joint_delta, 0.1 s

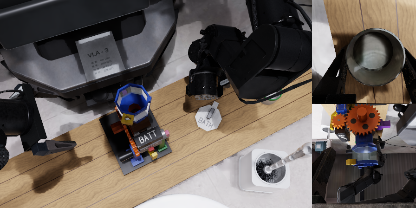R joints 36 87 -26 -25 9 111, 206 -108 378, -2 61 -79, -100 -6 -2, 100. L joints -24 134 -28 -48 42 -110, 155 297 179, 3 47 -88, 100 -5 1, 58. Camera 427 4 912, -33 12 -94, 34 94 0

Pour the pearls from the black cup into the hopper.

R500500500500500500501 L506520486488503505459
